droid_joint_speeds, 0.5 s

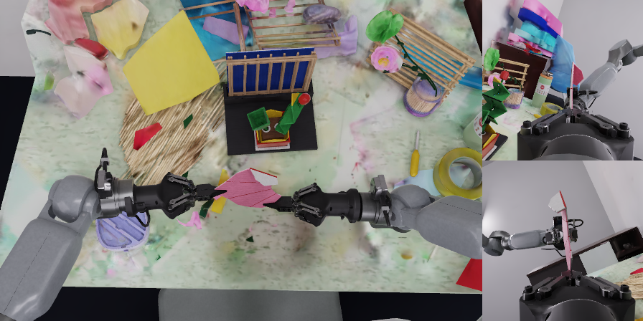R joints -10 34 -79 80 94 36 -62, 362 -43 180, 10 99 9, 92 -5 -40, 2. L joints 38 -39 15 -88 -56 2 64, 385 45 244, 0 -100 -4, -95 -1 32, 2. Camera 124 37 1326, 28 -3 -96, -11 -99 0

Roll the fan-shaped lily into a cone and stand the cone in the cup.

[-0.42, -0.04, 0.29, 0.19, 0.19, 0.10, 0.34, 1.00, -0.07, 0.11, -0.01, -0.31, 0.42, -0.14, -0.30, 1.00]
